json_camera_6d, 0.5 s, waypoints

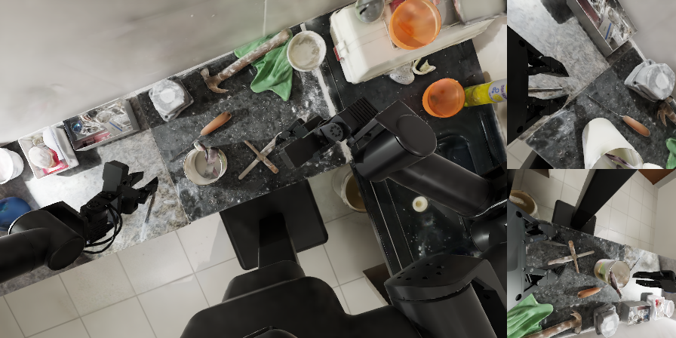R 85 -49 715, -40 17 90, -52 -85 -7, 43. L -338 31 836, 14 -36 92, 94 35 0, 42. Camera 880, -3 10 -99
{"right": {"position": [0.085, -0.049, 0.715], "rotation": [-0.757, 0.495, -0.425, -0.518, -0.852, -0.070], "gripper": 0.043}, "left": {"position": [-0.338, 0.031, 0.836], "rotation": [0.324, -0.864, -0.385, 0.936, 0.353, -0.005], "gripper": 0.042}}

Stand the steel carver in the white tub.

{"right": {"position": [0.085, -0.049, 0.715], "rotation": [-0.759, 0.494, -0.424, -0.517, -0.853, -0.070], "gripper": 0.044}, "left": {"position": [-0.343, 0.068, 0.856], "rotation": [0.295, -0.948, -0.122, 0.955, 0.296, 0.004], "gripper": 0.041}}
